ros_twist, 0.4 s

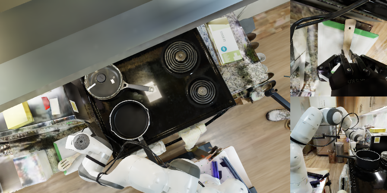R 484 519 34, -6 22 -97, -97 -23 1, 23. Camera 452 177 1271, 13 -6 -99, -41 -91 0

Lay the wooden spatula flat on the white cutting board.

twist: {linear: {x: -0.001, y: 0.001, z: 0.001}, angular: {x: 0.01, y: 0.00, z: 0.00}}
gripper: {position: 0.000}
